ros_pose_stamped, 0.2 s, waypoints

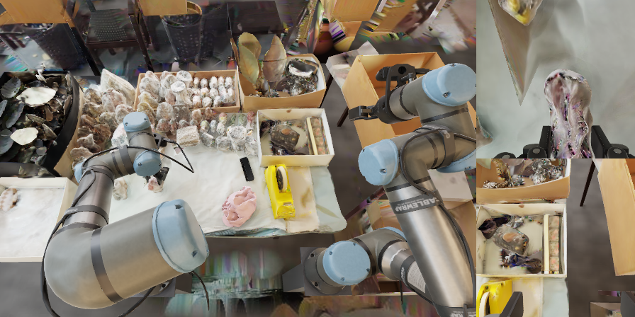R 371 -366 407, 46 -1 -89, 2 -100 2, 88. L 316 328 78, -17 4 -98, -21 -98 0, 41. Camera -108 22 1032, 48 -2 -88, -1 -100 1
right_pose: {position: {x: 0.3712, y: -0.3660, z: 0.4067}, orientation: {x: 0.971, y: 0.012, z: 0.238, w: 0.008}}
right_gripper: {position: 0.0876}
left_pose: {position: {x: 0.3161, y: 0.3277, z: 0.0779}, orientation: {x: -0.991, y: 0.103, z: 0.086, w: 0.011}}
left_gripper: {position: 0.0407}

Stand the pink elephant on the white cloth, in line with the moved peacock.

left_pose: {position: {x: 0.3162, y: 0.3274, z: 0.0740}, orientation: {x: -0.991, y: 0.104, z: 0.087, w: 0.011}}
left_gripper: {position: 0.0055}
